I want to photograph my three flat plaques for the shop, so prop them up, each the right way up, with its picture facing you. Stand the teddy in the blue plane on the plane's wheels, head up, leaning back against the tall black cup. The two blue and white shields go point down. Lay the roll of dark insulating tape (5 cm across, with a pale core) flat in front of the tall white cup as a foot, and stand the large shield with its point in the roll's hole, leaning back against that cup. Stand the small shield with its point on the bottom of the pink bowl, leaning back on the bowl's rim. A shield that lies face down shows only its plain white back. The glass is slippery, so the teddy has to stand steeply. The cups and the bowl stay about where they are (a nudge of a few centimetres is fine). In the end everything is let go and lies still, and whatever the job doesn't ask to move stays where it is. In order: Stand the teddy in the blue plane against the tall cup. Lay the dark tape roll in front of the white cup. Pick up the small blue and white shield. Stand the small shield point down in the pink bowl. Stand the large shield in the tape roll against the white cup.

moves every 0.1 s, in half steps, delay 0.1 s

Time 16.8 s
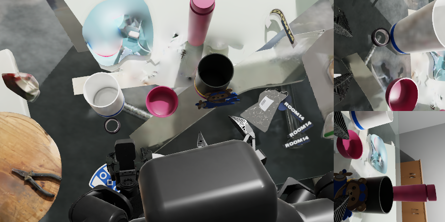C578 R526787302446527580584515551094e612712223 L472807283492584554600504508067e435719184

R479484471486468514500 L539502481484510498505
R479484475486468514500 L534504482484510500505
R481486477486468514500 L532504486484508500507
R482486480486468514500 L532506486482508498505
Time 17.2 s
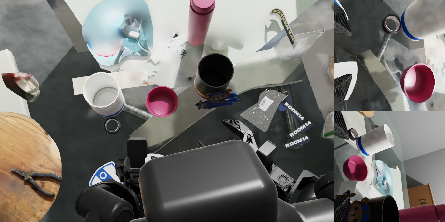C578 R521784296426527562567531567094e619707229 L479809277496590543600505501072e438722187

R484488484486468514500 L528510487482508500507
R484488486486468514500 L521512491484508502505
R485488488486468514500 L521514493484508500507
R485490490486468514500 L517514494484508500505
